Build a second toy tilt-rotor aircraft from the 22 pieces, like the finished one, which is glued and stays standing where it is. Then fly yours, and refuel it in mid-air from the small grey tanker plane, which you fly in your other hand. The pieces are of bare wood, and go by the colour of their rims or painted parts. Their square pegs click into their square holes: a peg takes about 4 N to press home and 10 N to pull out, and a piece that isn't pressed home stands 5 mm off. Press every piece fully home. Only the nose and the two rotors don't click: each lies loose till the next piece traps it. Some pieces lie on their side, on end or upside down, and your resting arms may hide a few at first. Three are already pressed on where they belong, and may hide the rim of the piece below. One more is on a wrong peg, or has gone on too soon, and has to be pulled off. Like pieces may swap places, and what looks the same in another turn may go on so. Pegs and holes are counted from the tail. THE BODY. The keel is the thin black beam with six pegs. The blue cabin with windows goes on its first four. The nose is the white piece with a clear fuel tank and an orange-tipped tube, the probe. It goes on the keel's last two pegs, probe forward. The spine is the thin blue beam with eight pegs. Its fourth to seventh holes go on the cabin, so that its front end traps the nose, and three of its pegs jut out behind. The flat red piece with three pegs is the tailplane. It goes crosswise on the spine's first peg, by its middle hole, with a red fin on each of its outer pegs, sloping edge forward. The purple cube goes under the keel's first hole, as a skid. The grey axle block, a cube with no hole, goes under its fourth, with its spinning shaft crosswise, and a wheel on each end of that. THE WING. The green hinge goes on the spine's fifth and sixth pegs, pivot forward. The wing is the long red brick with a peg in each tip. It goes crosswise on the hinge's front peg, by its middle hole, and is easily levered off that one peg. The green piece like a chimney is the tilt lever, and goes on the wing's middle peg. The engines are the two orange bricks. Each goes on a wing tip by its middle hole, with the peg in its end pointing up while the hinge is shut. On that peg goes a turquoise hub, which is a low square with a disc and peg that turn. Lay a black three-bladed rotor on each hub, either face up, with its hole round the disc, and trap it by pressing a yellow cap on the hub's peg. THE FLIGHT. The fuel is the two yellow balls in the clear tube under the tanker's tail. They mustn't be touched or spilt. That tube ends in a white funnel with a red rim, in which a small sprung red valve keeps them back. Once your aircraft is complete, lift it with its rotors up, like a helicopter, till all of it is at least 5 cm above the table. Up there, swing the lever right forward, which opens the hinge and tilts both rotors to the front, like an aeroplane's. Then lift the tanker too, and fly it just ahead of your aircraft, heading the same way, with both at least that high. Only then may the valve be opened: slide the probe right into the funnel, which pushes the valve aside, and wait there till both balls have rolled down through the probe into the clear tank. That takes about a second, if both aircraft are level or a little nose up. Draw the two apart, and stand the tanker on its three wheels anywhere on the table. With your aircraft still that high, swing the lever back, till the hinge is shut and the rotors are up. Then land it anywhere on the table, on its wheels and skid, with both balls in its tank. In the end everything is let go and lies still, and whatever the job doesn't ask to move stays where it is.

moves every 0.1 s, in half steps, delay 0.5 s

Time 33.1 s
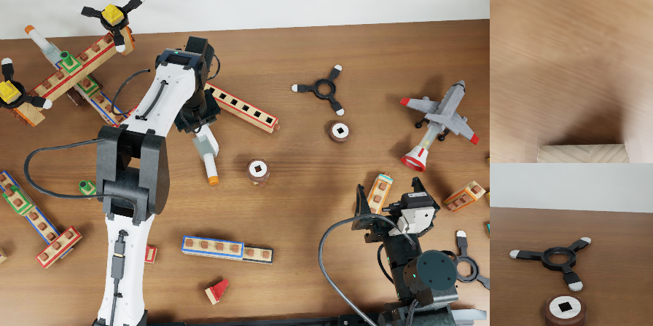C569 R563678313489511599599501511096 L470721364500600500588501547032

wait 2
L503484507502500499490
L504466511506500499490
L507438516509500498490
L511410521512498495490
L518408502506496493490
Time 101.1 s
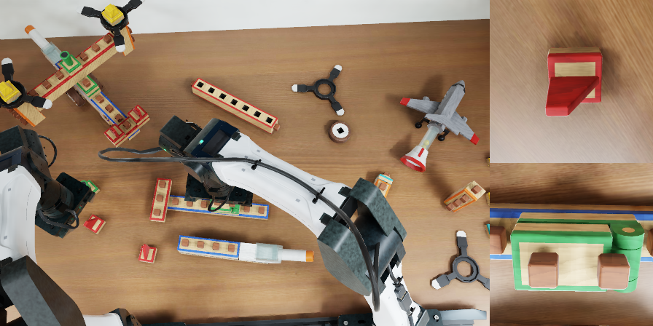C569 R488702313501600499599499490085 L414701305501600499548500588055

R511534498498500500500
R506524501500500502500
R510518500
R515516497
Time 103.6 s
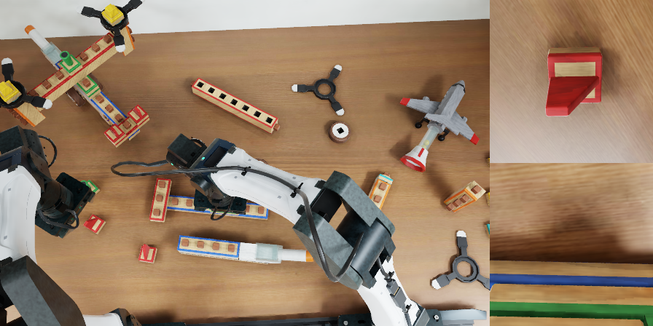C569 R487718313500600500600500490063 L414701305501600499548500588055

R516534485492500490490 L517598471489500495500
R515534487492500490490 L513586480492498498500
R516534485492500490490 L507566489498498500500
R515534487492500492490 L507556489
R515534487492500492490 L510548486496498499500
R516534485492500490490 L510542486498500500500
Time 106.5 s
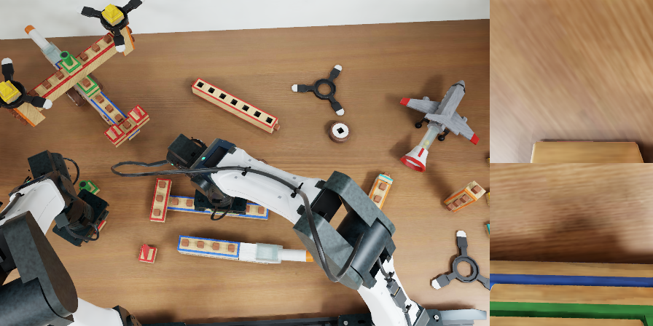C569 R487718313500600500600500490063 L415724304501600500548500588032

R516534485492500490490
R515534487492500490490
R516534485492500490490
R515534487492500492490
R515534487492500490490
R516534485492500490490
R516534485492500490490
R516534485492500490490
R515534487492500490490
R516534485492500490490
R515534487492500492490
R515534487492500490490 L496486509503500503490
R516534485492500490490 L492470519507500504490
R515534487492500490490 L490436526511502505490
R516534485492500490490 L488402542519504508490
R515534487492500490490 L500378562522516509490
R515534487492500490490 L520374564521530507490
R515534487492500492490 L542382557516546504490
R515534487492500492490 L552386551516556504490
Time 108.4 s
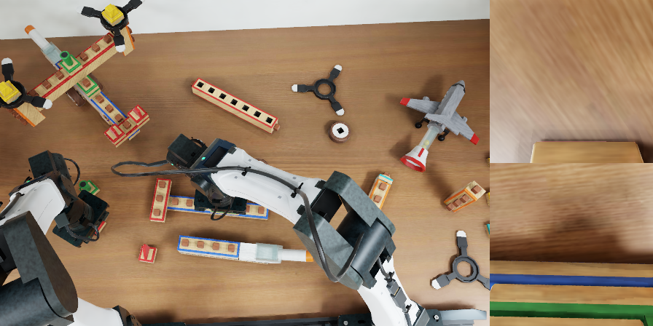C569 R487718313500600500600500490063 L416723302502600496548503588032

R516534485492500490490 L562392543516566502490
R516534485492500490490 L570398535514572501490
R516534485492500490490 L575432520509578498490
R515534487492500490490 L578464508505582497490
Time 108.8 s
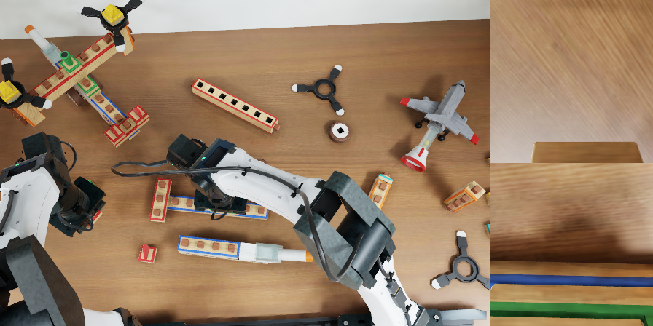C569 R487718313500600500600500490063 L419707307500600497557502582032

R515534487492500490490 L577502496501584496490
R516534485492500490490 L578524492501584496490
R515534487492500492490 L569544485499578496490
R515534487492500490490 L559548493503572495490
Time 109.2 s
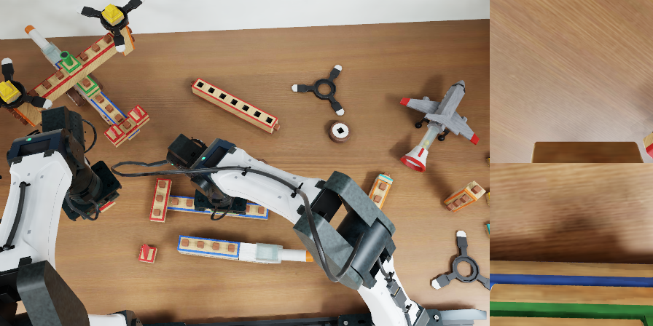C569 R487718313500600500600500490063 L432695310499600496582503557032

R516534485492500490490 L538554497503556495490
R515534487492500490490 L524562495501542496490
R515534487492500490490 L512554503501526496490
R515534487492500490490 L510540511505518495490
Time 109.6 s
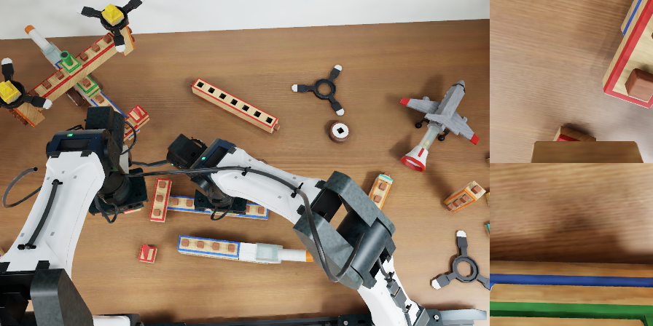C569 R487718313500600500600500490063 L444698308498600493597503523032

R515534487492500492490 L508518520510510494490
R515534487492500492490 L509506523512508495490
R516534485492500490490 L508500518507506496490
R516534485492500490490 L507500512505506495490
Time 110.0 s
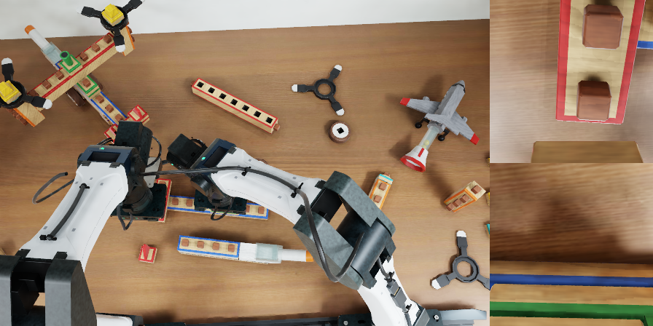C569 R487718313500600500600500490063 L449708307497600494600503496032

R516534485492500490490 L508498510503504495490
R516534485492500490490 L508498510505504495490
R515534487492500490490 L508498510505504495490
R516534485492500490490 L508498510505504495490
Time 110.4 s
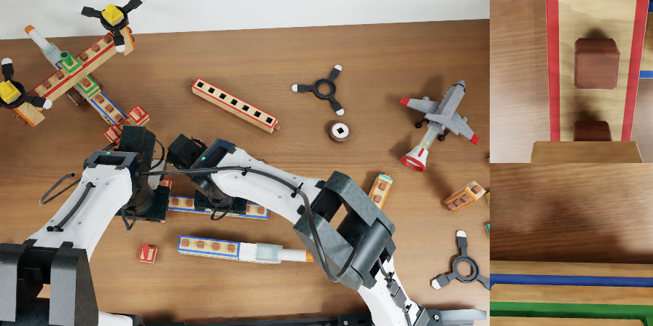C569 R487718313500600500600500490063 L450712309497600497600502493032

R516534485492500490490 L507498506503504497490
R516534485492500490490 L505498503
R515534487492500490490 L505498503
R515534487492500490490 L505498503
R515534487492500490490 L504498501
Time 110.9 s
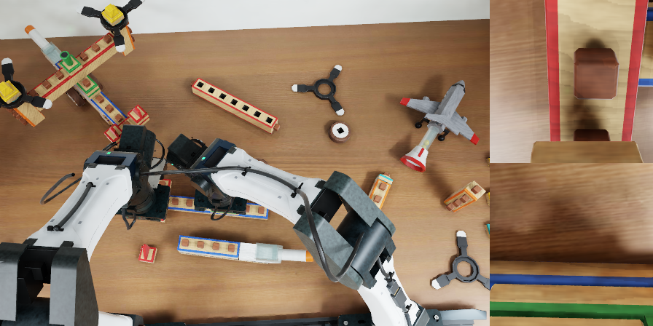C569 R487718313500600500600500490063 L450712309497600498600502492032

R515534487492500492490 L504498501
R515534487492500492490
R516534485492500490490
R516534485492500490490
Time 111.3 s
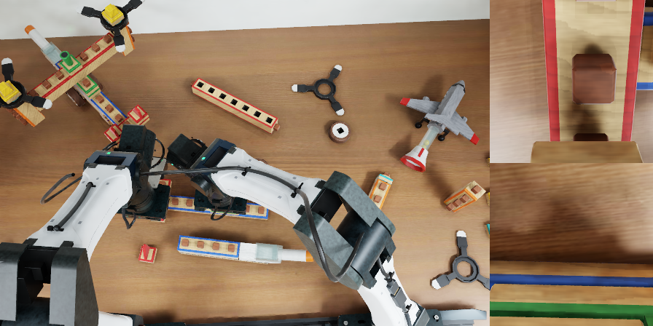C569 R487718313500600500600500490063 L450712310498600499600502491031

R516534485492500490490
R515534487492500490490
R516534485492500490490
R515534487492500490490 L499502496498500500490
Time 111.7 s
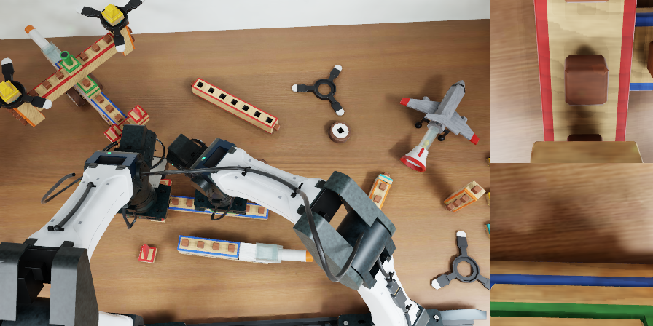C569 R487718313500600500600500490063 L451712310499600499600501490031

R515534487492500490490 L500506492496500499490
R515534487492500490490 L500506498
R515534487492500492490 L501506502500500498490
R515534487492500492490 L500506502
R516534485492500490490 L498506500
R516534485492500490490 L497506495
R516534485492500490490 L497506495
R516534485492500490490 L497506495
R516534485492500490490 L497506495
R516534485492500490490 L497506495
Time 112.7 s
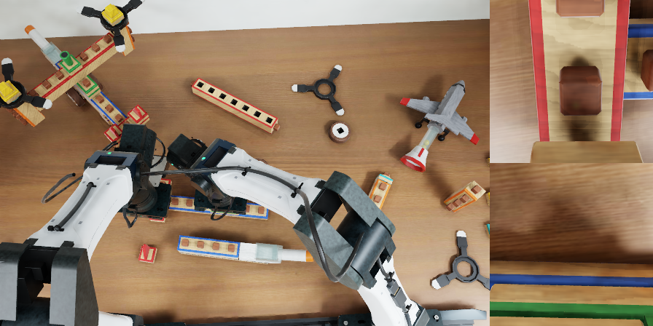C569 R487718313500600500600500490063 L451712311499600500600501490031

R515534487492500490490 L497506495
R515534487492500490490 L499504496
R515534487492500490490
R515534487492500492490
R515534487492500492490
R516534485492500490490
R516534485492500490490
R516534485492500490490
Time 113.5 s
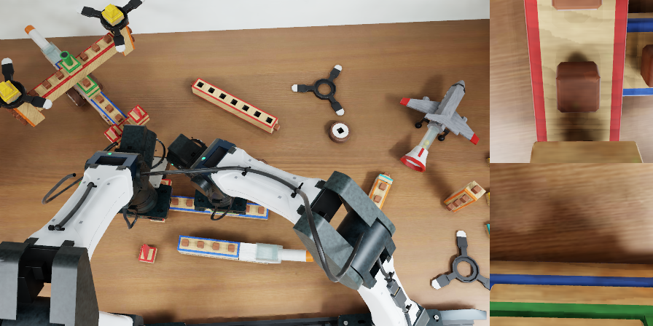C569 R487718313500600500600500490063 L451713310499600499599501490031

R516534485492500490490 L499496504
R516534485492500490490 L498490508504500501490
R516534485492500490490 L498494500500500500490
R515534487492500490490 L496500491496498501490
R515534487492500490490 L497500497498498501490
R515534487492500490490 L497500503502498500490
R515534487492500492490 L497498503
R515534487492500492490
R516534485492500490490
R516534485492500490490
R516534485492500490490 L498498501
R515534487492500490490
R515534487492500490490
R515534487492500490490
R515534487492500490490
R515534487492500492490
R515534487492500492490
R516534485492500490490
R516534485492500490490
R516534485492500490490
R516534485492500490490
R516534485492500490490 L498502500498500500490
R515534487492500490490 L499508498496500501490
R516534485492500490490 L499512496494500501490
R515534487492500490490 L501516494492500500490
R516534485492500490490 L501516494492502500490
R515534487492500490490 L501510496
R515534487492500490490 L501510496
R516534485492500490490 L501510496
R515534487492500490490 L501510496
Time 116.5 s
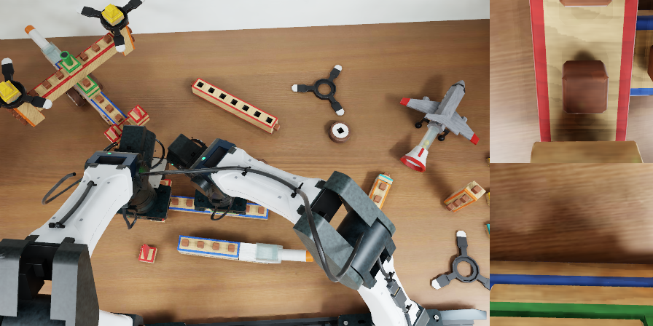C569 R487718313500600500600500490063 L451714309499600498600501490031

R515534487492500490490 L501510496
R515534487492500492490 L501510496
R515534487492500492490 L500510498
R516534485492500490490 L500510498
R516534485492500490490 L500510498
R516534485492500490490 L501510496
R516534485492500490490 L501510496
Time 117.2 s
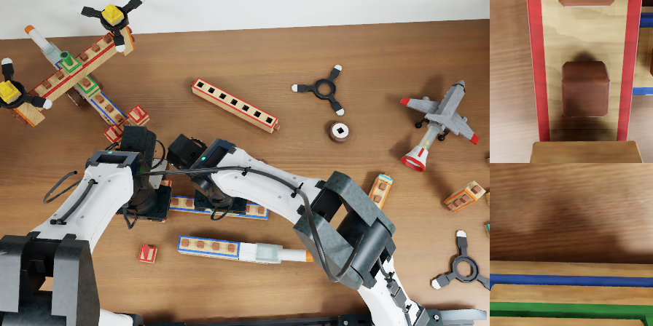C569 R487718313500600500600500490063 L451714309499600497600500490031

R516534485492500490490 L501510496
R516534485492500490490 L501510496
R515534487492500490490 L501510496
R516534485492500490490 L501498504502500500490
R515534487492500490490 L501486515506500499490
R516534485492500490490 L503484507506502499490
R515534487492500490490 L504482499506502499490
R516534485492500490490 L503488495
R516534485492500490490 L503494495504502499490
R515534487492500490490 L504494501
R516534485492500490490 L504492509508502500490
R515534487492500490490 L504492509508502500490
R515534487492500490490 L504492507506500499490
R515534487492500490490 L503492505506500499490
R515534487492500492490 L503492507506500499490
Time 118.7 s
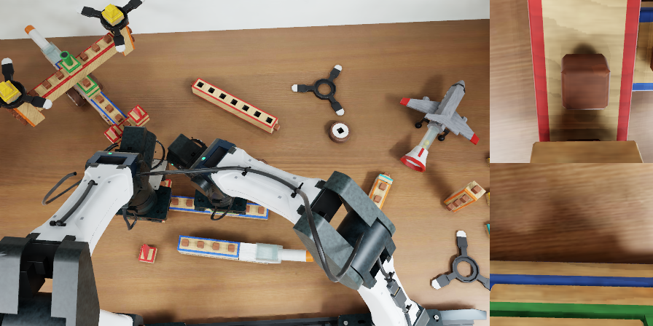C569 R487718313500600500600500490063 L451714309499600497600500490031

R515534487492500492490 L503492507506500499490
R516534485492500490490 L503492507506502499490
R516534485492500490490 L503492505506500499490
R516534485492500490490 L503494505506500499490
R516534485492500490490 L501494502
R516534485492500490490
R516534485492500490490
R515534487492500490490
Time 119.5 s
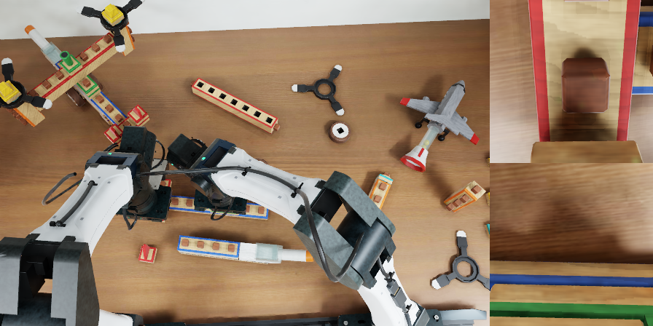C569 R487718313500600500600500490063 L451714309499600498600501491031

R515534487492500490490
R516534485492500490490
R515534487492500490490
R516534485492500490490 L502494500502500500490
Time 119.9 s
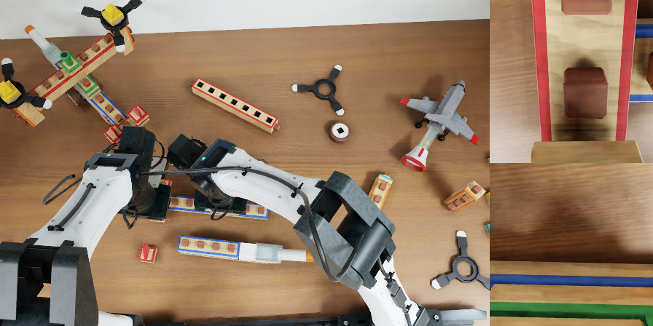C569 R487718313500600500600500490063 L451713310499600501600501491031

R515534487492500490490 L501488504504500499490
R516534485492500490490 L501496494498502500490
R515534487492500490490 L500508484492502500490
R515534487492500490490 L500510490494502501490
R515534487492500490490 L500510498498502500490
R515534487492500492490 L500508498
R515534487492500492490 L501508496
R516534485492500490490 L500506498
R516534485492500490490 L502506499
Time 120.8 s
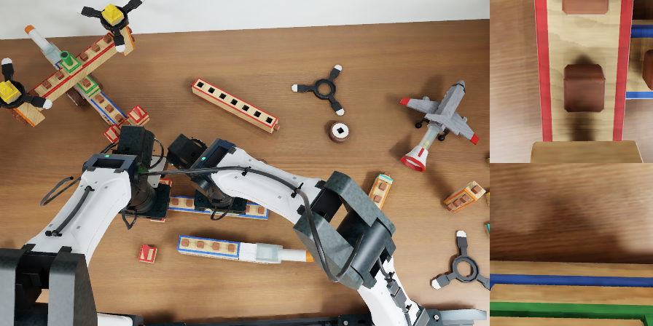C569 R487718313500600500600500490063 L451712310500600502600501491031

R516534485492500490490 L500506498
R515534487492500490490 L500506498
R516534485492500490490 L500506498
R515534487492500490490 L502506499
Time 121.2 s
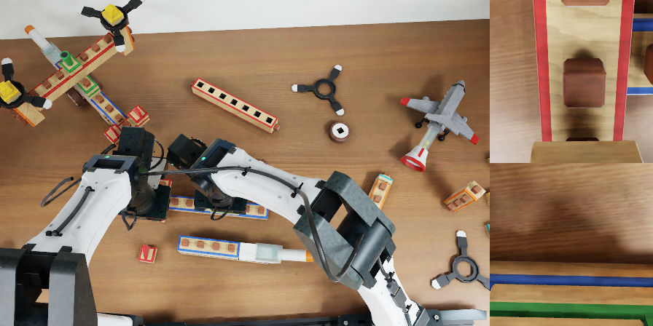C569 R487718313500600500600500490063 L451712310500600501600501491031

R516534485492500490490 L502506499
R515534487492500490490 L500504500
R515534487492500490490 L500504500
R515534487492500490490 L502504500
R515534487492500490490
R515534487492500490490
R515534487492500490490
R515534487492500492490
R515534487492500492490 L500504498498500501490
R516534485492500490490 L501510496496500501490
R516534485492500490490 L499512496494500501490
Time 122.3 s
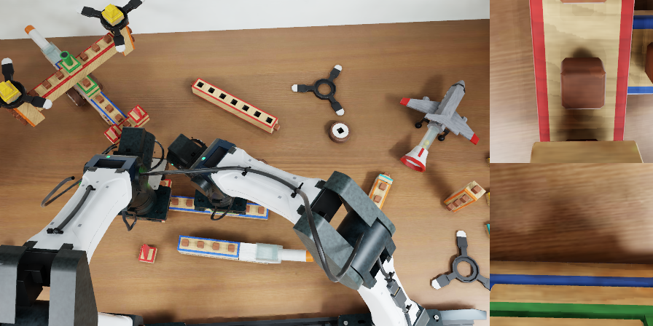C569 R487718313500600500600500490063 L451713309500600501600500490031

R515534487492500490490 L497514495494500501490
R516534485492500490490 L499512496494500501490
R515534487492500490490 L499512496494500501490
R516534485492500490490 L499512496494500501490
R515534487492500490490 L499512496494500501490
R516534485492500490490 L499512496494500501490
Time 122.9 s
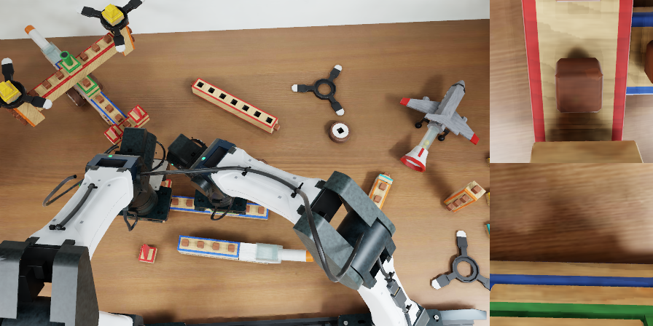C569 R487718313500600500600500490063 L451714309500600499599500490031

R515534487492500490490 L499512496494500501490
R515534487492500490490 L499512496494500501490
R515534487492500490490 L499512496494500501490
R515534487492500490490 L499512496494500501490
R515534487492500490490 L499512496494500501490
R515534487492500492490 L499512496494500501490
R515534487492500492490 L499512496494500501490
R516534485492500490490 L499512496494500501490
R516534485492500490490 L499512496494500501490
R516534485492500490490 L499512496494500501490
R516534485492500490490 L497496503500498500490
R516534485492500490490 L497482512506498499490
R515534487492500490490 L496488501502498500490
R516534485492500490490 L494494492498498500490
R515534487492500490490 L494494499500498500490
R515534487492500490490 L496494507504500499490
R515534487492500490490 L497494505
R515534487492500492490 L497494503
R515534487492500492490 L497494503
R516534485492500490490 L497494503
R516534485492500490490 L495494503
R516534485492500490490 L495494503
R516534485492500490490 L497494503
R516534485492500490490 L497494503
R516534485492500490490 L497494503
R516534485492500490490 L498494501
R516534485492500490490 L500494502
R516534485492500490490 L500496502
R516534485492500490490
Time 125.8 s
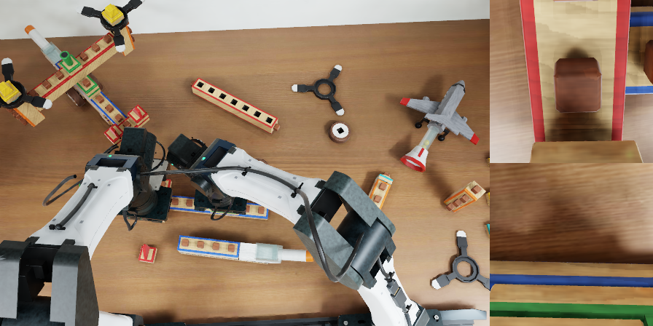C569 R487718313500600500600500490063 L451714309500600499599500489031

R515534487492500490490
R515534487492500490490
R516534485492500490490 L499494504
R516534485492500490490 L500490508504500501490
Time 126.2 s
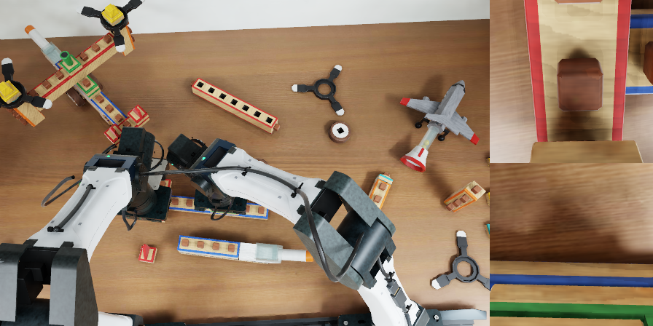C569 R487718313500600500600500490063 L451713309500600500599500489031

R516534485492500490490 L498496500500500500490
R516534485492500490490 L496502489496500501490
R515534487492500490490 L497504493
R516534485492500490490 L498504500500498502490
R515534487492500490490
R516534485492500490490 L499504498
R516534485492500490490 L499504498
R516534485492500490490 L499504498
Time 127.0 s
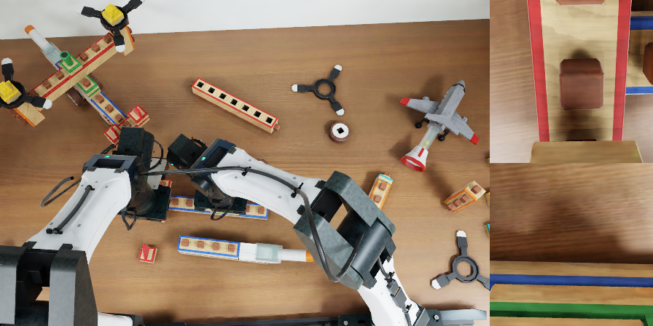C569 R487718313500600500600500490063 L451713310500600501599500490031

R516534485492500490490 L499504498
R516534485492500490490 L499504498
R516534485492500490490 L499504498
R515534487492500490490 L499504498
R515534487492500490490 L499502498
R515534487492500490490
R515534487492500490490
R515534487492500490490
R515534487492500490490
R515534487492500492490
R515534487492500492490
R516534485492500490490 L499506496496500499490
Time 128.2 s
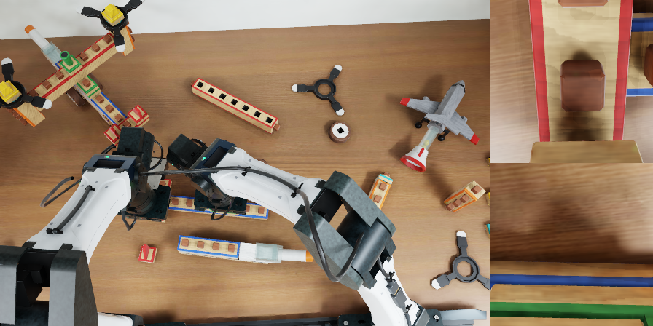C569 R487718313500600500600500490063 L451713310500600501600500490031

R516534485492498490490 L499510494494500501490
R516534485492500490490 L500516492492502500490
R516534485492500490490 L500518492490502500490
R516534485492500490490 L501514494492502500490
R516534485492500490490 L501512494494502501490
R516534485492500490490 L501510496
R516534485492500490490 L499510496
R516534485492500490490 L499510496
R515534487492500490490 L499510496
R516534485492500490490 L499510496
